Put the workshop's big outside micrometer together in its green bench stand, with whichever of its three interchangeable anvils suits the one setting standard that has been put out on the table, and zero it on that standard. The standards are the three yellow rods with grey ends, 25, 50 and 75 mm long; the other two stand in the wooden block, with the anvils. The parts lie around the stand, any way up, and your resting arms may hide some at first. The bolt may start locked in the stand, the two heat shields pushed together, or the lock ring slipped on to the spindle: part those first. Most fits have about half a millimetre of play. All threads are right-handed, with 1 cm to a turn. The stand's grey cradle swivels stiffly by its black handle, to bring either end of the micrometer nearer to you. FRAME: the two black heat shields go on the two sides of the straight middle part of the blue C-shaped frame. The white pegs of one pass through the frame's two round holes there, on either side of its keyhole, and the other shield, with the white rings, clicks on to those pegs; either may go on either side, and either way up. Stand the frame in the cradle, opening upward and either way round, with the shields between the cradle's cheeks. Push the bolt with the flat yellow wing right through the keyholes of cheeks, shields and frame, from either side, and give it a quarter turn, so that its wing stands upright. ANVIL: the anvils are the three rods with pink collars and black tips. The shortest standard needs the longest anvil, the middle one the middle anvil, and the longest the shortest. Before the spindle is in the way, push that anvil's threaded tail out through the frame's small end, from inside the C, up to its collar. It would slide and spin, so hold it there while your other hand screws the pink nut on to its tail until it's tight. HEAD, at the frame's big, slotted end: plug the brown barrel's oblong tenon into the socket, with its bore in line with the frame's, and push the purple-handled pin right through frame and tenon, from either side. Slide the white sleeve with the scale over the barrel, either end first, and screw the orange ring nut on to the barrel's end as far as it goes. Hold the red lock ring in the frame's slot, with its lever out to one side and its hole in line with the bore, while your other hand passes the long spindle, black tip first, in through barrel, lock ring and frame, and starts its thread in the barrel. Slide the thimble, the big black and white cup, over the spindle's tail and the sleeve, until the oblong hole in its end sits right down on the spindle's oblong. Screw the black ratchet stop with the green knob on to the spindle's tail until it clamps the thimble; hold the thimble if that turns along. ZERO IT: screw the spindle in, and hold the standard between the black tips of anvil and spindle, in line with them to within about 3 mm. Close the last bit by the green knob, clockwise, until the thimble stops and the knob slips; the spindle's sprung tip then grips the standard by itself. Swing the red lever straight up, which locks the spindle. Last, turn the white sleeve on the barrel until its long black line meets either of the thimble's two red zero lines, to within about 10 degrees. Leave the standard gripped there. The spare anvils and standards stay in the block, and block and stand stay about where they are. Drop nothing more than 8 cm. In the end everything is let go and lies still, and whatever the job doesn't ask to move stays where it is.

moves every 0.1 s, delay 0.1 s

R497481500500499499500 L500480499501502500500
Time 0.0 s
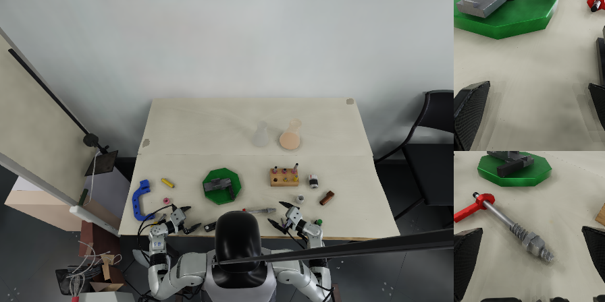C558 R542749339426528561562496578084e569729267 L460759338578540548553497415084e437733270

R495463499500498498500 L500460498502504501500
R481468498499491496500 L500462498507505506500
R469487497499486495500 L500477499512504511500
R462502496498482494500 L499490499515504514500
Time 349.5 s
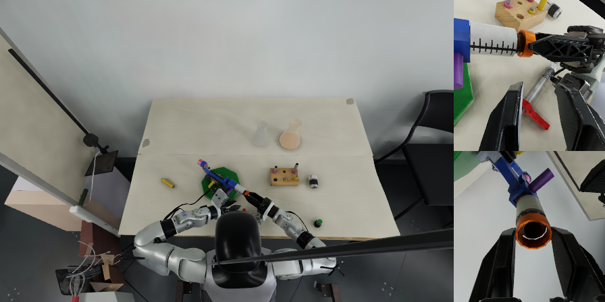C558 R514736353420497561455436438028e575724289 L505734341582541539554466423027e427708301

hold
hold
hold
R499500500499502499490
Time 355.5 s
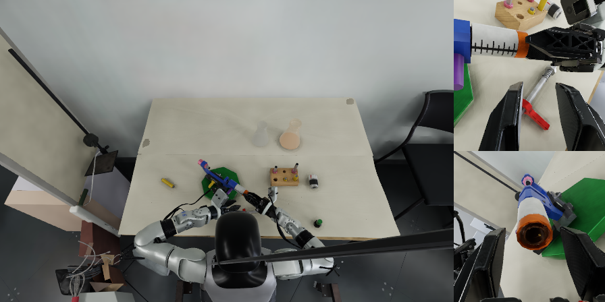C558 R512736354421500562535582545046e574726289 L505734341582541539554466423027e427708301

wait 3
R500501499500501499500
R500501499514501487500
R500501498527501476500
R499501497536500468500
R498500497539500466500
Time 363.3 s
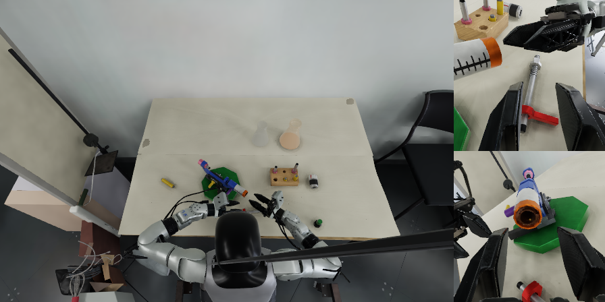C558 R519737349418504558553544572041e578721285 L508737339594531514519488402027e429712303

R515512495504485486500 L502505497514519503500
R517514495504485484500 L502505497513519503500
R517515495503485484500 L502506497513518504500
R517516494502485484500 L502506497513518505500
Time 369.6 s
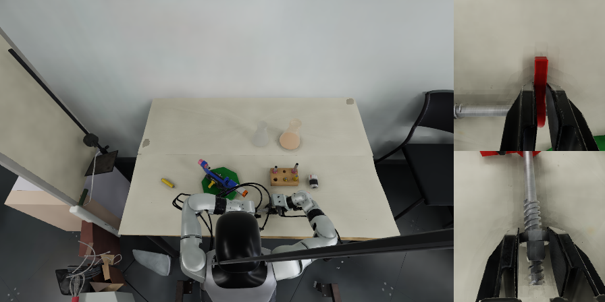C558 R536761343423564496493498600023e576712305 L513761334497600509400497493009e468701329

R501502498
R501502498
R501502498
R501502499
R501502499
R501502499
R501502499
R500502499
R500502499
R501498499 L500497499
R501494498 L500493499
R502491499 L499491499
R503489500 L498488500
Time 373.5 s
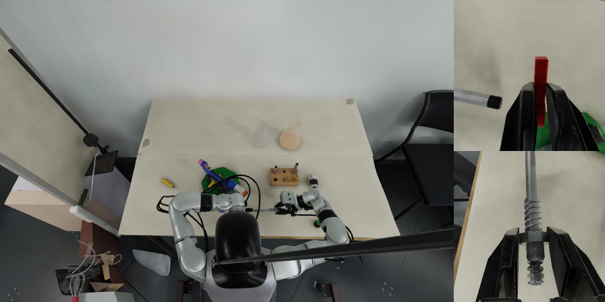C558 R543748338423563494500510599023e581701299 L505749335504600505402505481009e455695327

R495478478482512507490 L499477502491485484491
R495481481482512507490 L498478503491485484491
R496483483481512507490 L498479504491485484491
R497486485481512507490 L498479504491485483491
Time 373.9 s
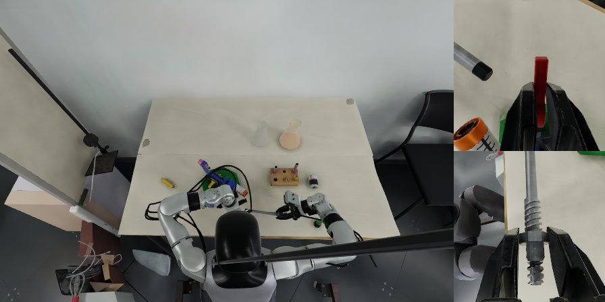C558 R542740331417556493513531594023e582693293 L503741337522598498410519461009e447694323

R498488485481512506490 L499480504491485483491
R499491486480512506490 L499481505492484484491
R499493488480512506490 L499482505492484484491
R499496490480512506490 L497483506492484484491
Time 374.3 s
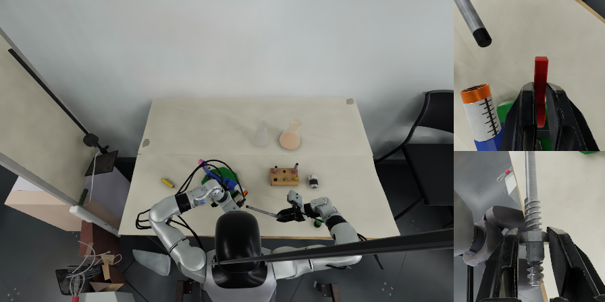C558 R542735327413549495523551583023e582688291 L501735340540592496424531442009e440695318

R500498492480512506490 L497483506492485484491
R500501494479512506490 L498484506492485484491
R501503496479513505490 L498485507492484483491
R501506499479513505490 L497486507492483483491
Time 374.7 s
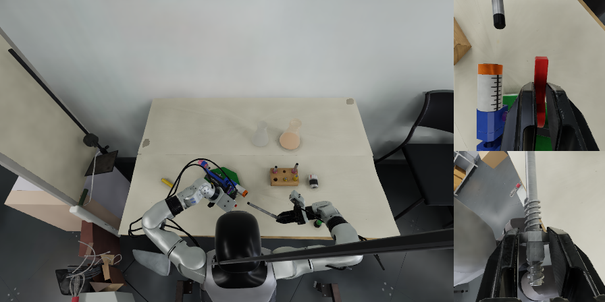C558 R541733325409542497530569566023e582687290 L499731342556583498443537426009e435695314

R501508502480513505490 L497486507492484484491
R501510505483511504490 L498488506493486485491
R501510506488508502490 L498491505494488487491
R501510505491506501490 L498492504495490489491
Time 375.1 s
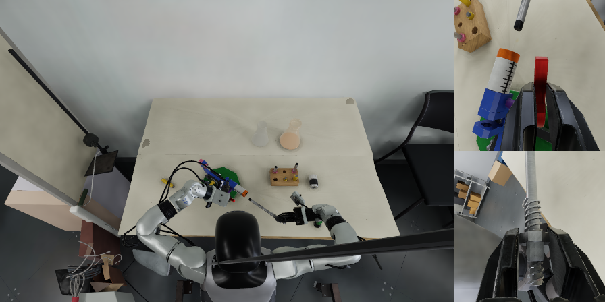C558 R540734326407536501533582546023e582689291 L497727345569572504466538414009e431696309

R502508503493504501490 L499493503496493492491
R500506503495503500490 L499495503496493492491
R497504503497502500490 L498496504496491491491
R496503504 L497496505496490490491
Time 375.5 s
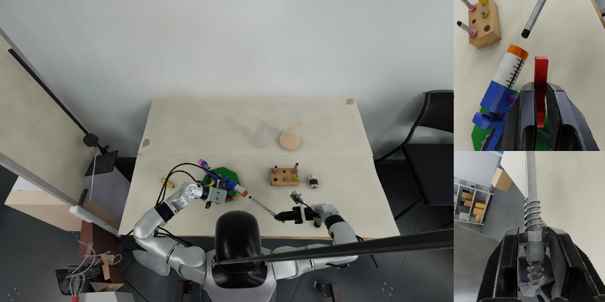C558 R540736328406535503533585540023e583692293 L496727346575565508478536409009e429697307

R497503502 L499495503497493492491
R499502501 L500496501498497495491
R500502500 L501497500499499497491
R500502499 L500497500
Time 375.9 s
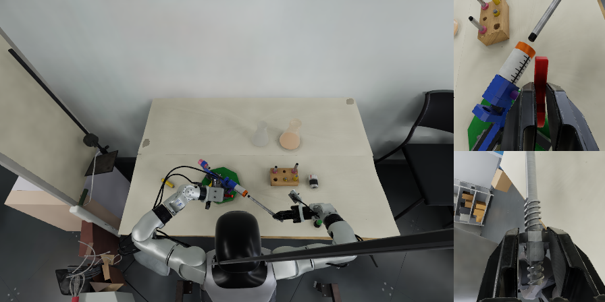C558 R539736329406535503534586539023e582693293 L495726347579561512487535407009e428697305

R501502499 L500498500
R501502499 L500498500
R500502499
R501502499
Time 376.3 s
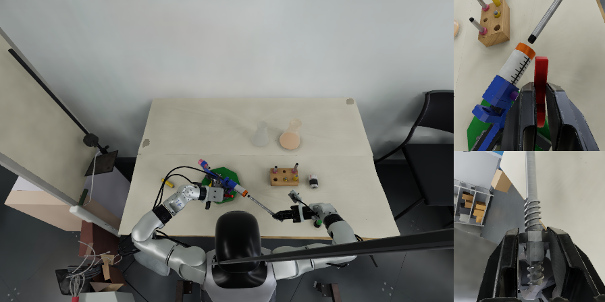C558 R539737329406535503534586539023e582693294 L495726347579560512488534407009e428697305

R501502499
hold
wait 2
R499500502500498499490
R498500505501497499490
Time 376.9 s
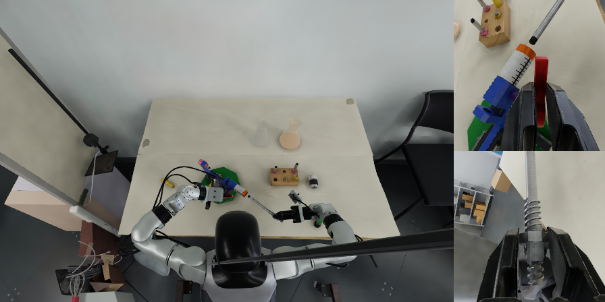C558 R539737329407536503534586538023e582693294 L495726347580559512488534407009e428697304

R498499505
R500499503
R498499503
R496498504
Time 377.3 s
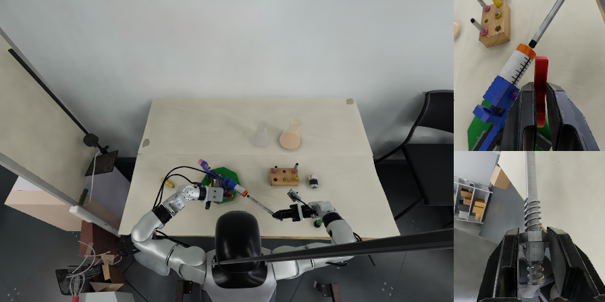C558 R538737330407536501534586539023e582695295 L495726347580559512488534407009e428697304

R495498505
R495498506
R494498506
R494498506
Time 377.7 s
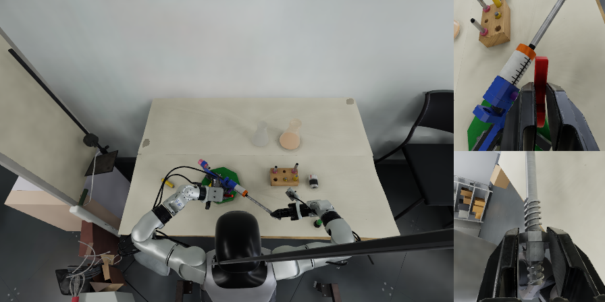C558 R537737331407537500534585540023e582695296 L495726347580559512488534407009e428697304

R494497506
R494497506
R496498505
R498497503
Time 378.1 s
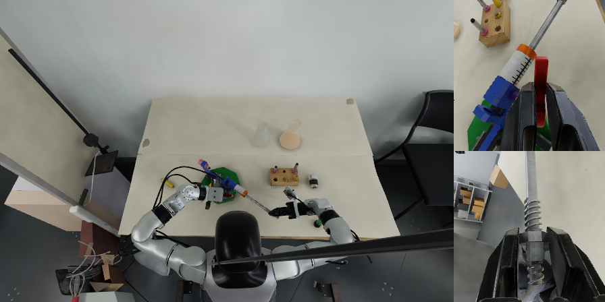C558 R535738333407537500534585540023e582696297 L495726347580559512488534407009e428697304

R499497503
R498497503
R499497503
R498497502
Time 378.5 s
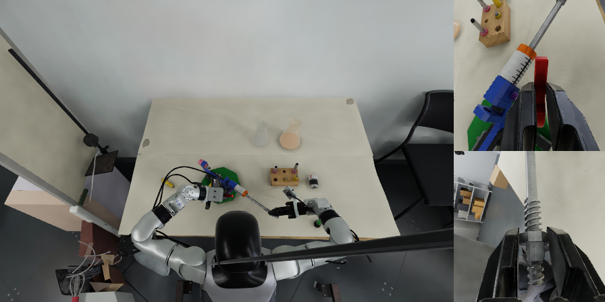C558 R535738333407537500534585540023e582696297 L495726347580559512488534407009e428697304

R499498501
R499498501
hold
hold
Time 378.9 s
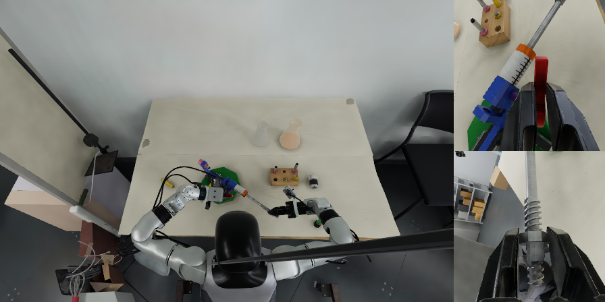C558 R535737333407537501534585540023e582697297 L495726347580559512488534407009e428697305

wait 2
R495500504 L500500502504506503491
R491500508 L499500504509512507491
R488500510 L499501506512515509491
R488500511 L498502506512516510491
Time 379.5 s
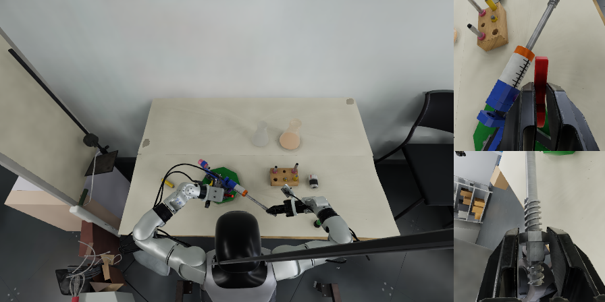C558 R532737335407536501533585541023e581698299 L496725347578562508479539410009e429698306

R487500511 L498503506512516510491
R487500511499501501490 L497502506513516510491
R487500511 L497503506512516510491
R488500512 L498502506512516511491
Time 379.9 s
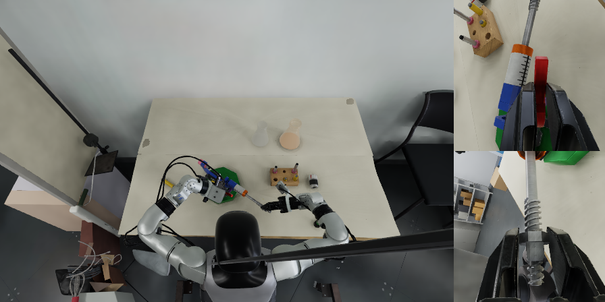C558 R527737339407536501533585540023e580700302 L495725349572570503457547423009e432698311

R487499512 L498502506512517511491
R487499511 L497502506512517510491
R492500507e496511505 L497503506512516510491
R497500503e498510501 L497502506513516510491
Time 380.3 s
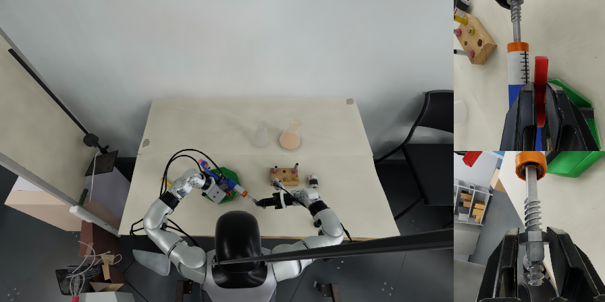C558 R523737343407536501533586539023e578702306 L495726351563577499437551441009e436698315

L498502506513516511491
L498502506512517510491
L497502506512517510491
L497501506512516510491
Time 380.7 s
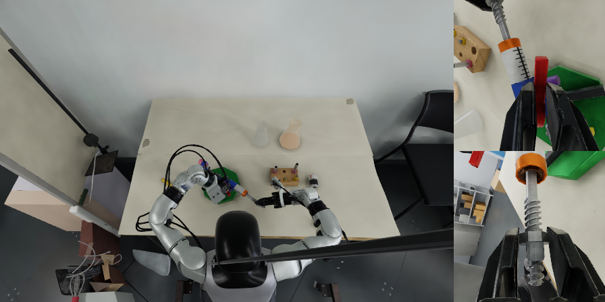C558 R523737343407536501534586539023e577704306 L494726353554584499422550463009e440697319

L497501506512516511491
L498501506512516511491
L497501506512516511491
Re500507498 L497501507513517510491e513487506
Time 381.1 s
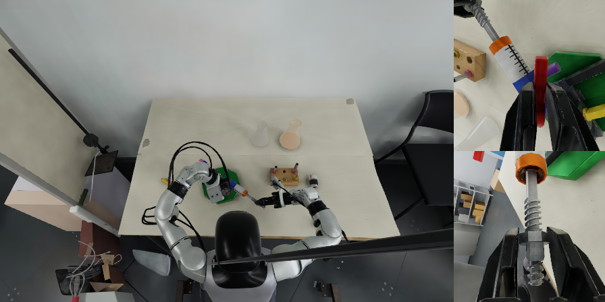C558 R523737343407536501534585539023e577705306 L494726355544590501411543486009e445696322

Re500508498 L497501507513517511491e513486505
L497503506512517511491
L497504505511516511491
L497502506512516511491
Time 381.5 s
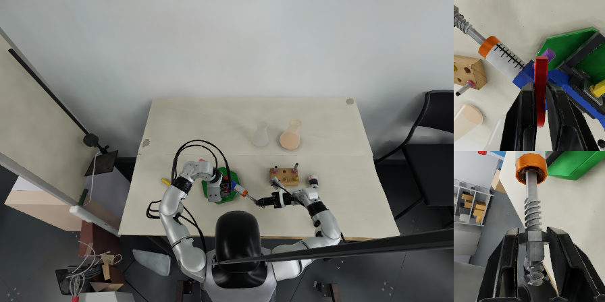C558 R523737343407536501533586539023e577706306 L493726357534594507406533511009e449693324

L497500507512516511491
L498499507513516510491
L498498508513516510491
L498498508513517510491
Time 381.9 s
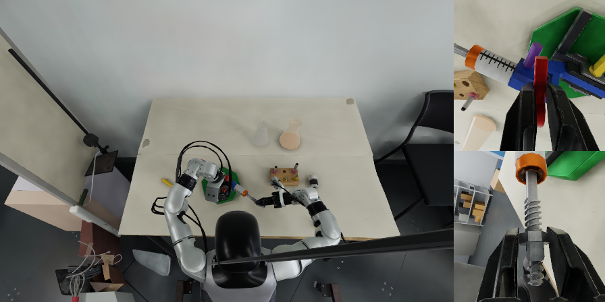C558 R523737343407536501534585540023e577706306 L492727359524596513408519534009e453692326

L499498508513517510491
L498498508513516510491
L499499507512514509491e506494501
Re499506498 L498501506510512509491e502488499
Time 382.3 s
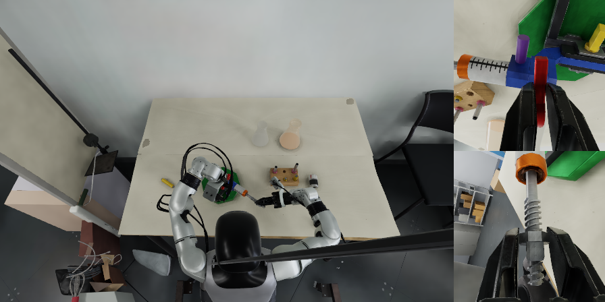C558 R523737343407536502534585540023e577707306 L493727361518596522415504553009e457692327

Re499507498 L497504506508508507491
L496508504505504506491
L497509502502502503491
L499504502
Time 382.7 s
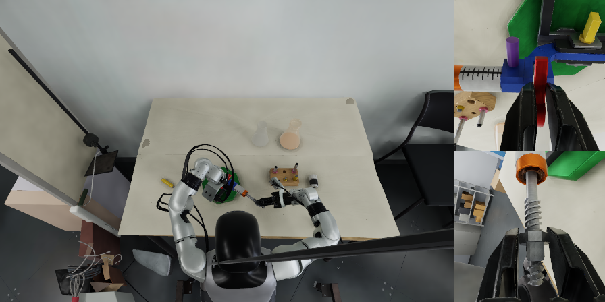C558 R522737343407536501533586539023e577708305 L492729362515595527420495560009e457690327

L500500502
hold
hold
hold
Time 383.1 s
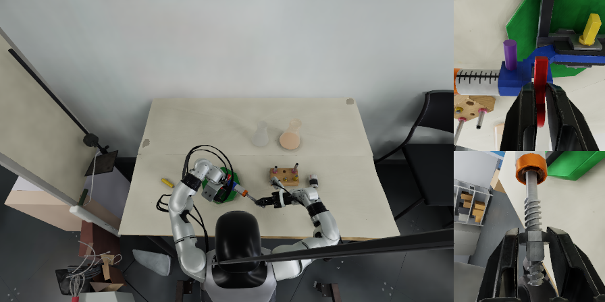C558 R523737343407536501534585540023e577708305 L492730362515595527420495560009e457691327

hold
hold
hold
hold
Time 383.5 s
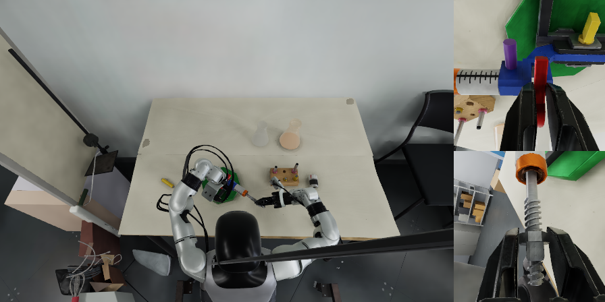C558 R523737343407536501534585540023e577708305 L492729362514595528421494561009e457691327

hold
hold
L500502501
L500504501499501501491
L501504501
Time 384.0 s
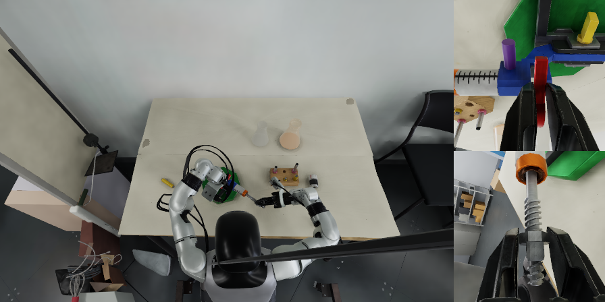C558 R523737343407536501534586540023e577708305 L492730362514595528421494561009e457691327

L499503501
L499504500
L499505500
L499506501
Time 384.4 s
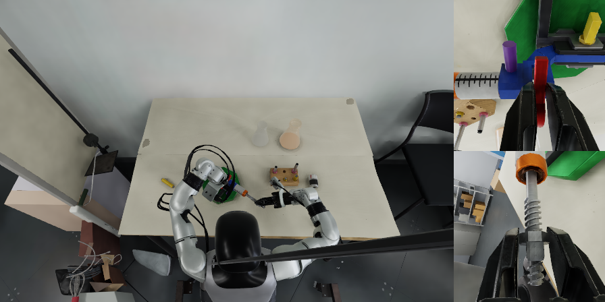C558 R523737343407536501534586540023e577708305 L492731362513595527422493562009e457690327

L499507501
L500506501e495497498
L501506500e494495498
L499506500
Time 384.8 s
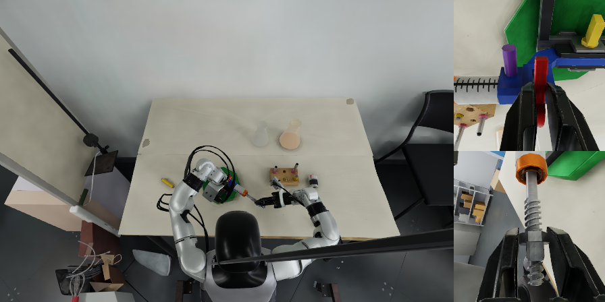C558 R523737343407536501534586540023e577708305 L492732362514595527422494562009e457691327

L499504500
hold
hold
hold
